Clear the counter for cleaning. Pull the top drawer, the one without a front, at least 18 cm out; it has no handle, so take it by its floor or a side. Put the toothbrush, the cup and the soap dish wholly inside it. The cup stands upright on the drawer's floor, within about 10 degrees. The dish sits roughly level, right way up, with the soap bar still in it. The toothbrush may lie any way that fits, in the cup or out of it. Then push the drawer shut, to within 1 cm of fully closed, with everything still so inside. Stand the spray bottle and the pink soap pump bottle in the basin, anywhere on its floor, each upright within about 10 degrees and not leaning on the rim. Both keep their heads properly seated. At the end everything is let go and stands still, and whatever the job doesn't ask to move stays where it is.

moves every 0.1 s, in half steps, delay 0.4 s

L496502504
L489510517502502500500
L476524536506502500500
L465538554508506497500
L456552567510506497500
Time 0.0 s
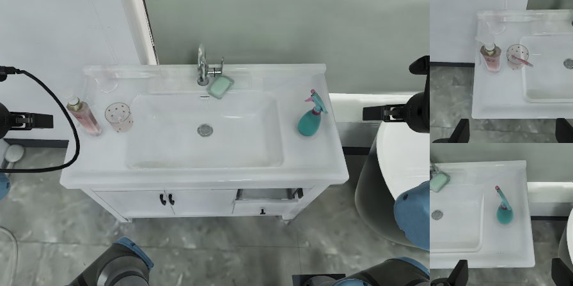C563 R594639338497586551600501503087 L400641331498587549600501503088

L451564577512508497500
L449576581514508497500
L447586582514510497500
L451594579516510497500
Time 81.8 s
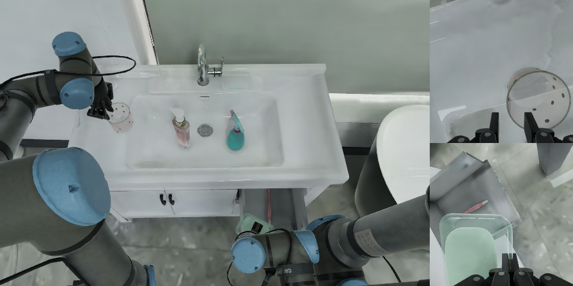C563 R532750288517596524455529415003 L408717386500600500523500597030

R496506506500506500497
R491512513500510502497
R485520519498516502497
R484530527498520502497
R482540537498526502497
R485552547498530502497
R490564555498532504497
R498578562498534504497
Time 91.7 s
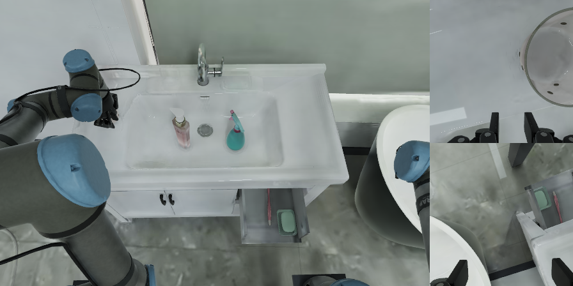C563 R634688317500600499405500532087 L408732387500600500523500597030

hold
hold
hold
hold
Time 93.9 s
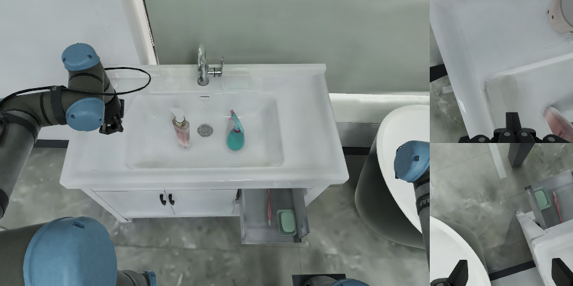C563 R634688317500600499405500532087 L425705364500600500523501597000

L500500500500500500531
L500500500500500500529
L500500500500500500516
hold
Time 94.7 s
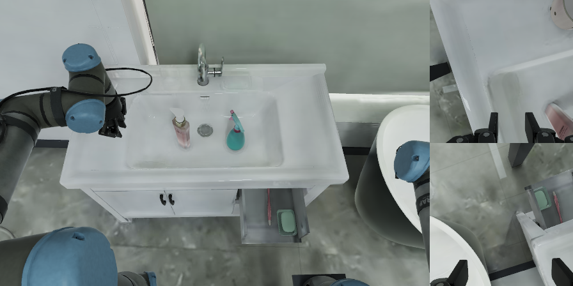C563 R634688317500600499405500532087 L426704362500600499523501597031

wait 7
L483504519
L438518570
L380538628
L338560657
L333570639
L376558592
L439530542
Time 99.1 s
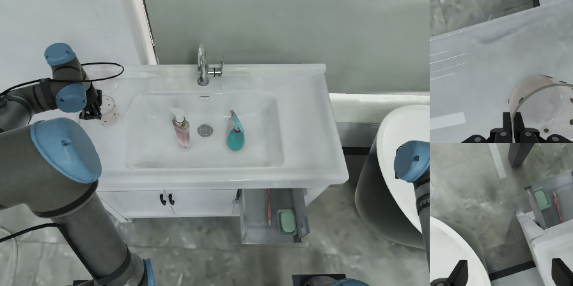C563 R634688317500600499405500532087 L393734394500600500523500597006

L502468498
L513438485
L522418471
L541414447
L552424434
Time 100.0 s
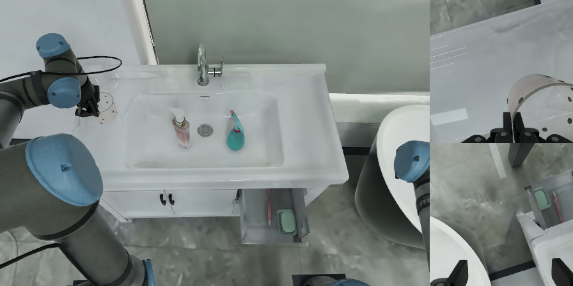C563 R634688317500600499405500532087 L398719387500600500523500597006

L531464460
L513486485
hold
hold
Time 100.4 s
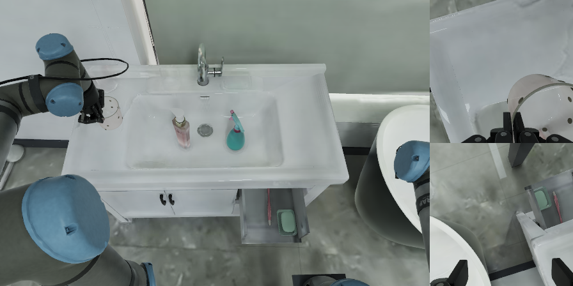C563 R634688317500600499405500532087 L409705372500600500523500597006

hold
L512502501
L542506501
L588514496498502500495
L635524487
L673532473498504500495
L701536455498504502495
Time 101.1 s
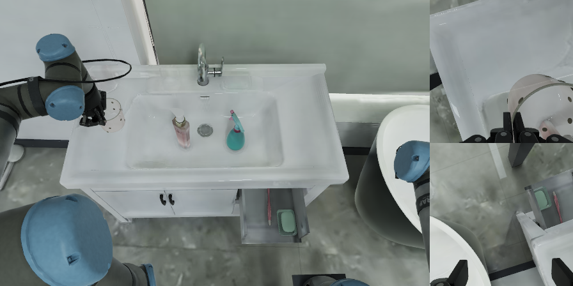C563 R634688317500600499405500532087 L412703370500600500523500597006

L720538434498506502495
L730542407496504502495
L729544381496504502495
L721546357496504502495
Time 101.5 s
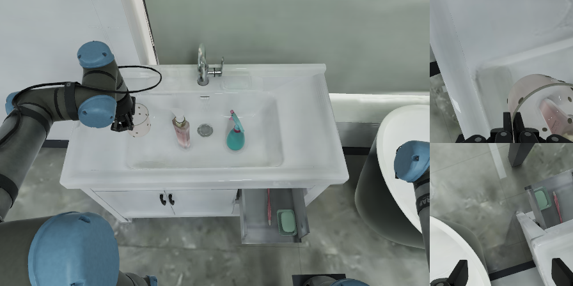C563 R634688317500600499405500532087 L437708367500600499524501597006

L704544336498506502495
L683542324498506502495
L655540320498506504495
L627536325
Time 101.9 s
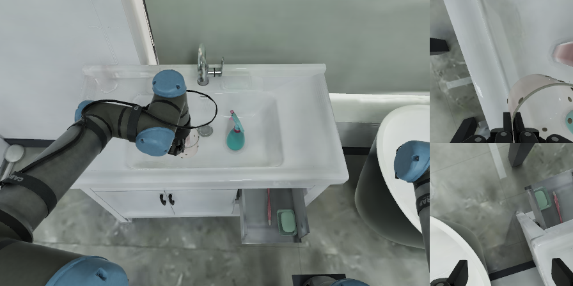C563 R634688317500600499405500532087 L479715349499600497527503596006

L598532339498504504495
L571526363
L549518395
L526512434
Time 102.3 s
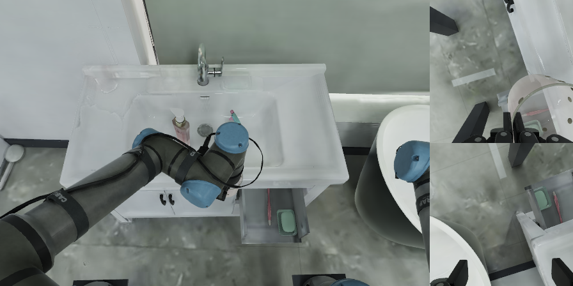C563 R634688317500600499405500532087 L514724313496600496531505595006

L512504471
L501502492
hold
hold
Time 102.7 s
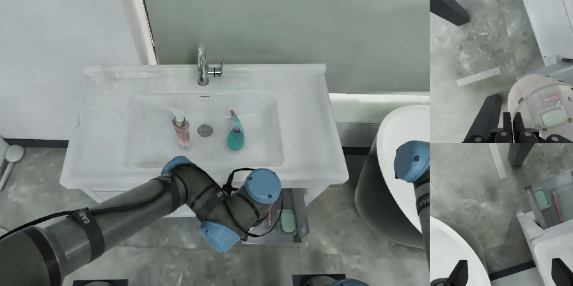C563 R634688317500600499405500532087 L525727292495600495532506595006

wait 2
L506506504
L519526517500498500495
L538556532502492500495
L557588546502488500495
L568618556504484500495
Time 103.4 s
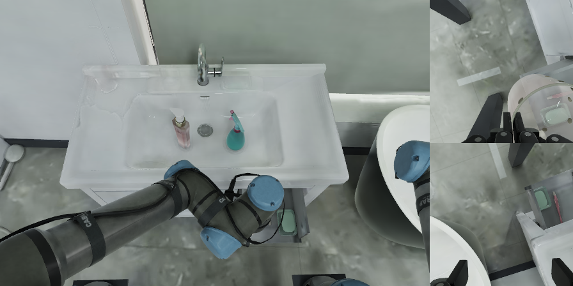C563 R634688317500600499405500532087 L525728291495600495532506595006

L574646559502482498495
L572672555504478498495
L565690548502478498495
L555702539504478498495
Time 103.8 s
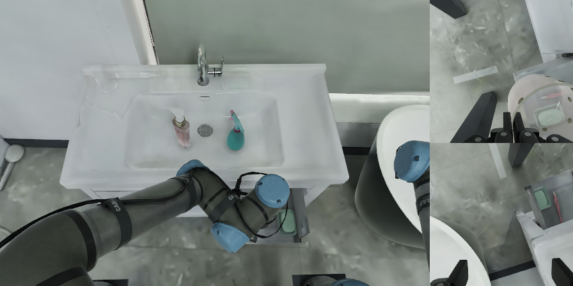C563 R634688317500600499405500532087 L532739297496600496527505596006

L540704527502480498495
L527698512502480498495
L514682503502482498495
L506656494502484498495
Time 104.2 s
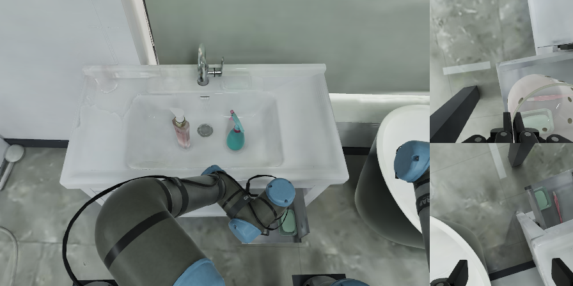C563 R634688317500600499405500532087 L545771307498600498513502599006

L499620492502488500495
L498574494500492500495
L498534498
L500510500
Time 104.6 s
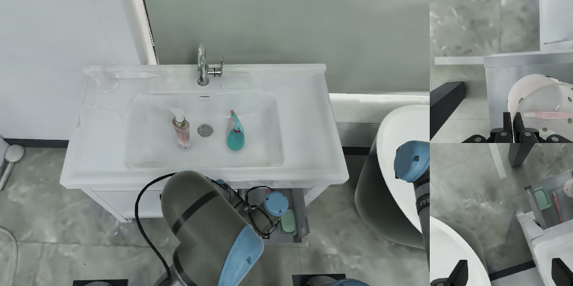C563 R634688317500600499405500532087 L550806310500600499501501600006

hold
hold
hold
hold
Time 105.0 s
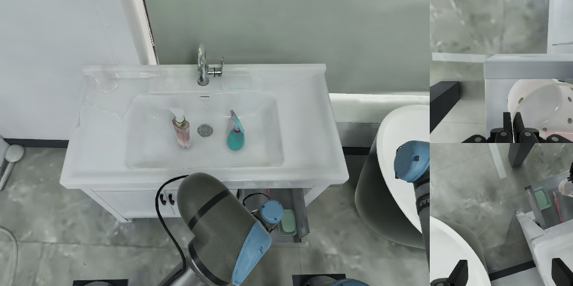C563 R634688317500600499405500532087 L550818308500600500497500600006

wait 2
L498506500
L498512500
L500514500
L502512502
L502508500
L500506500
L500502500500500500516
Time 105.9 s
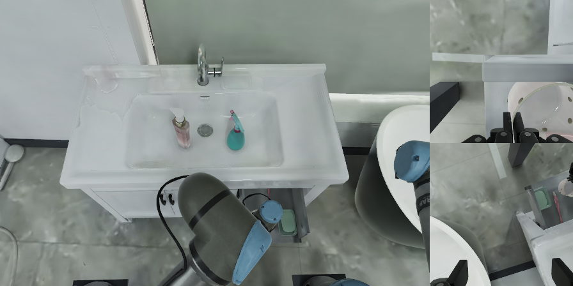C563 R634688317500600499405500532087 L549820308500600499496500600006

L500502500500500500516
L500500500500500500516
L500500500500502500505
hold
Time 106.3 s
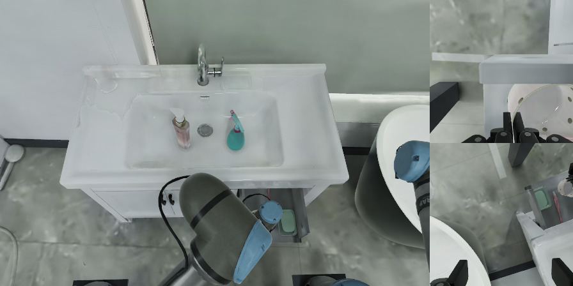C563 R634688317500600499405500532087 L549821309500600500496500600006

hold
hold
hold
hold
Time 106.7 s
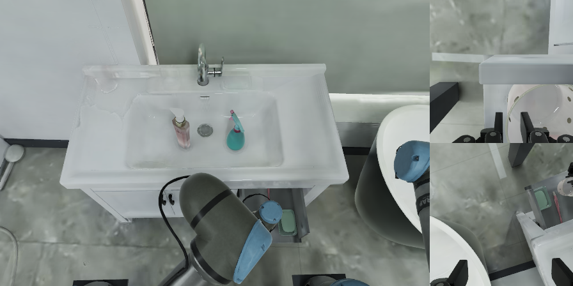C563 R634688317500600499405500532087 L550821309500600499497500600022

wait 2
L500478500
L500456498
L495436480506510500494
L492432462510520499494
L488434443516532497486
L486436437516534497491
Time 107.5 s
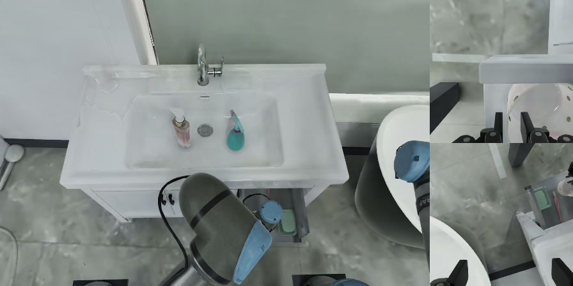C563 R634688317500600499405500532087 L549819309500600499497501600022

L484442433516536497485
L486444437514534499493
L494466462510522499493
L497484484504508500500
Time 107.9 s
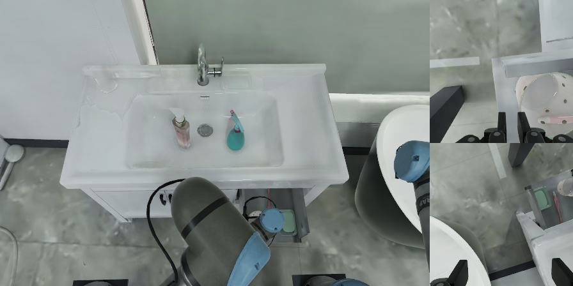C563 R634688317500600499405500532087 L548808302501600506510494599011

hold
hold
hold
hold
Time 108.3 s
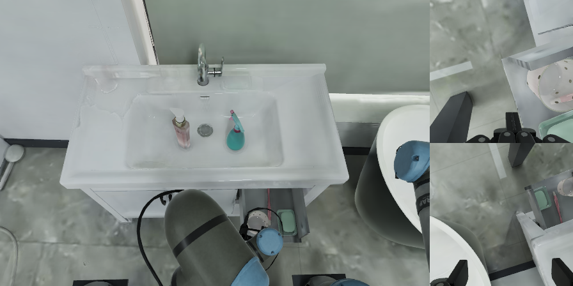C563 R634688317500600499405500532087 L545799292503599513528486595000

L506510502504502500500
L520540507510504497500
L539582510520506495500
L547620507528508492500
L544640499531510490500
L531644490531510490500
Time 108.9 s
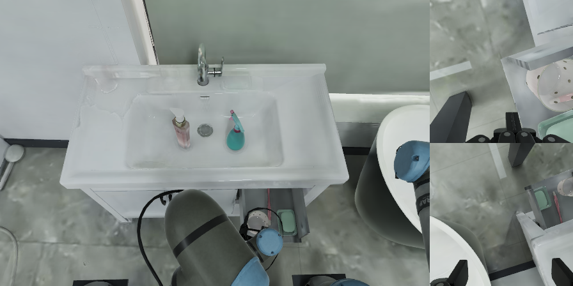C563 R634688317500600499405500532087 L546800293504599515528485595000

L517632481529508490500
L504608476525506490500
L497570480516504493500
L497532490506502498500
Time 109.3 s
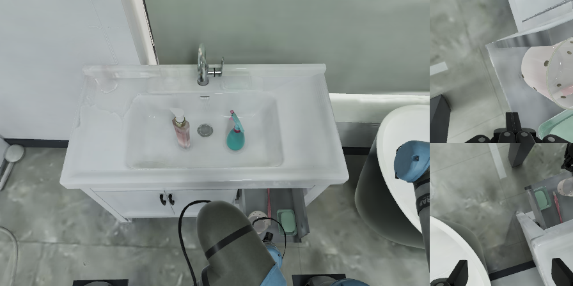C563 R634688317500600499405500532087 L554821294510594531531467589000

L498508496
hold
hold
hold
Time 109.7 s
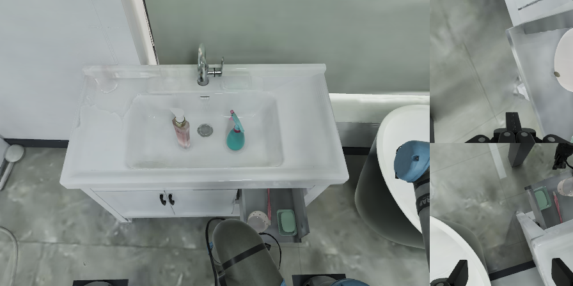C563 R634688317500600499405500532087 L555838291517589543532454583000

L501504510502498500500
L501504522
L502504532
L502502532500498500500
L502502530
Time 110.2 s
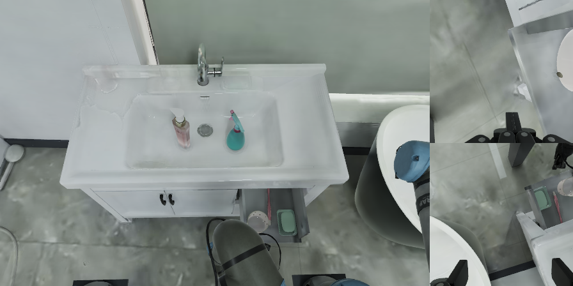C563 R634688317500600499405500532087 L555839291517589543532453582000

L502502530500496500500
L500502532
L502502534
L500502534500498500500
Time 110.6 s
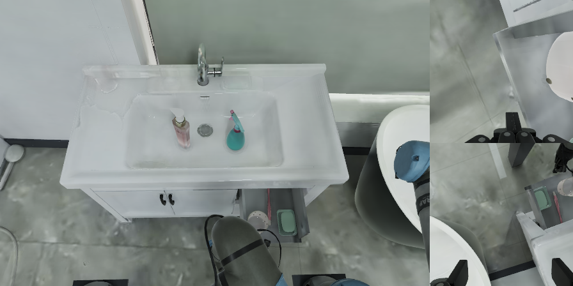C563 R634688317500600499405500532087 L556839296516588544531453583000

L502504532
L500504532500496500500
L502502532
L502502532500496500500
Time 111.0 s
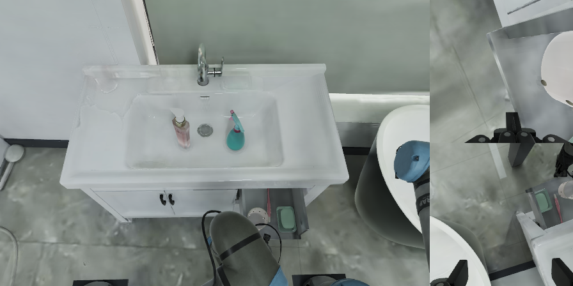C563 R634688317500600499405500532087 L556839301516588545529453583000

L502502532
L502502532500496500500
L500502532
L500502532
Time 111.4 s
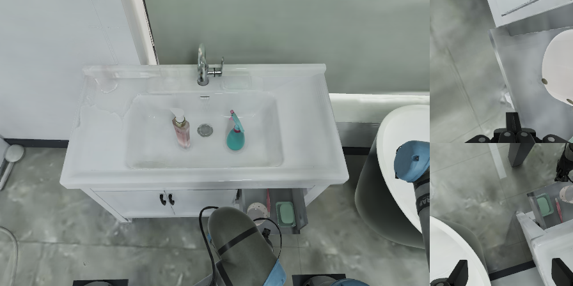C563 R634688317500600499405500532087 L557839307515588545528453583000

L500502534500498500500
L502502532
L502502532500496500500
L502502532
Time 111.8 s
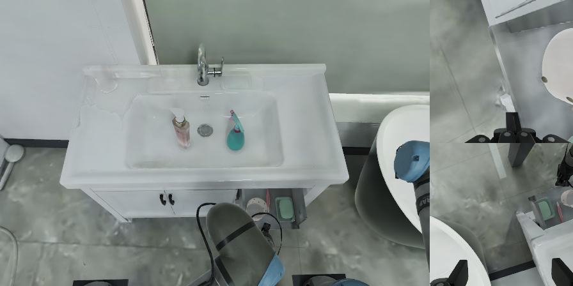C563 R634688317500600499405500532087 L557839313514588545526452584000

L500502532500496500500
L500502532
L502502532498496500500
L502502532
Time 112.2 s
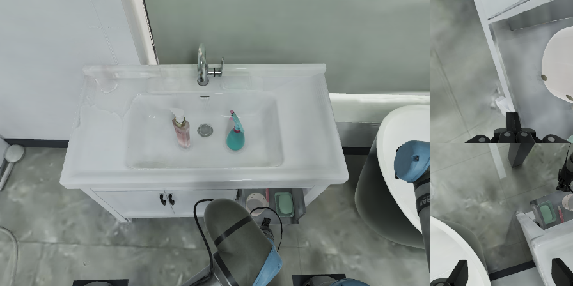C563 R634688317500600499405500532087 L558839319513588546525452584000

L502502532
L502500534500498500500
L502500534
L500502532500496500500
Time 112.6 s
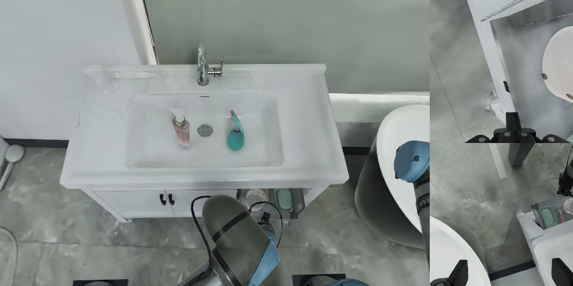C563 R634688317500600499405500532087 L558839324513588545523453585000

L500502532
L502502532
L502502532500498500500
L500502532
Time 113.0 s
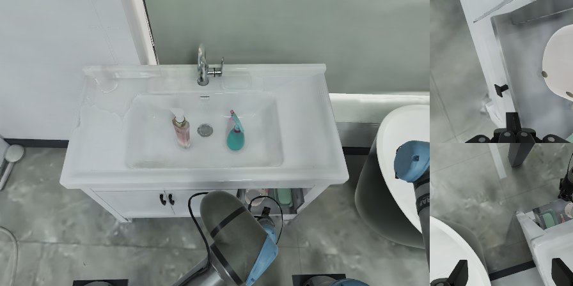C563 R634688317500600499405500532087 L558839329512588545522453585000

L498504532500496500500
L498504532
L498504532
L498502532
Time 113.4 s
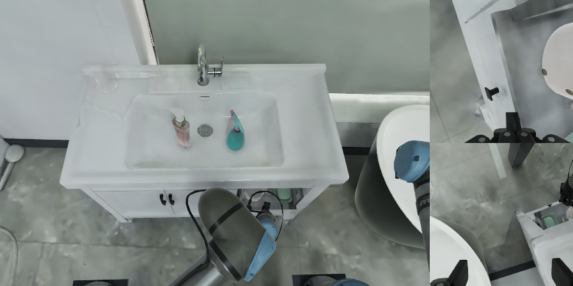C563 R634688317500600499405500532087 L559839335512588546521453586000

L498502532
L498502526
L497502520
L497502512
